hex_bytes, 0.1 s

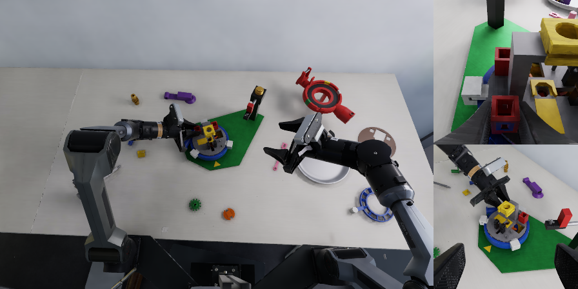R 154 593 293, -74 50 46, 53 1 85, 79. L -77 809 433, 83 49 25, 29 -1 -96, 22. Camera 871, 0 91 42, 100 0 0

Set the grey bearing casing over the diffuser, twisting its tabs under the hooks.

8008008008008008003417F88017F481C8117CFE56
